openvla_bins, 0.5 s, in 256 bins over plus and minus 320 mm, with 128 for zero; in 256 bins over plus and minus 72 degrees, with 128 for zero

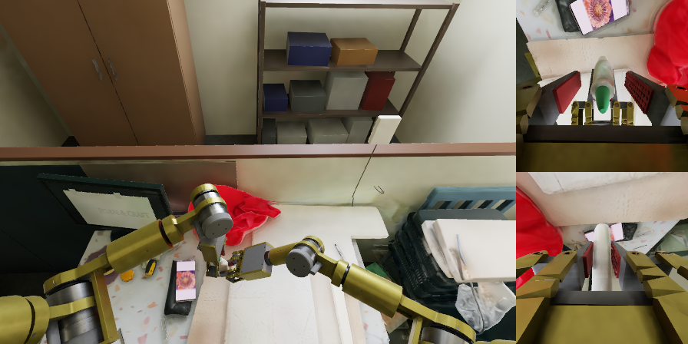R -117 329 829, -74 38 55, -16 70 -70, 24. L -127 298 801, -2 70 71, 15 -70 70, 63. Base. Camera 983, 2 -70 -72

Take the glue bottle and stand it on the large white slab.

128 128 128 128 128 128 58 127 125 123 127 128 129 194 128 128 128
